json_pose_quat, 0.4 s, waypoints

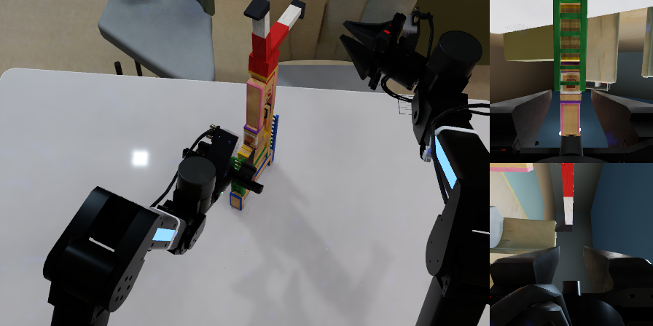R 597 -215 445, 69 72 1, -2 0 100, 31. L 500 -27 234, 82 -50 -28, 52 85 0, 51. Camera 6 -11 1023, 50 -2 -86, -4 -100 1
{"right": {"position": [0.597, -0.215, 0.445], "rotation": [0.269, 0.256, 0.655, 0.658], "gripper": 0.031}, "left": {"position": [0.500, -0.027, 0.234], "rotation": [0.577, 0.217, 0.770, -0.164], "gripper": 0.051}}

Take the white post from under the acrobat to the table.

{"right": {"position": [0.599, -0.216, 0.441], "rotation": [0.264, 0.261, 0.657, 0.656], "gripper": 0.032}, "left": {"position": [0.500, -0.029, 0.235], "rotation": [0.578, 0.220, 0.768, -0.164], "gripper": 0.052}}
